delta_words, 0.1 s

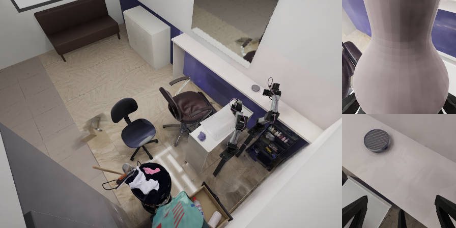R 1069 1546 1348, 19 76 62, 95 1 -31, 89. L 756 1724 1306, 23 55 80, 95 4 -30, 66. Camera 2139, 0 82 57, 100 0 0

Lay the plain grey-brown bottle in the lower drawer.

R tipaway 0 open 1 L left 93 down 5 near 55 tipnear 15 ccw 3 tipleft 6 close 41
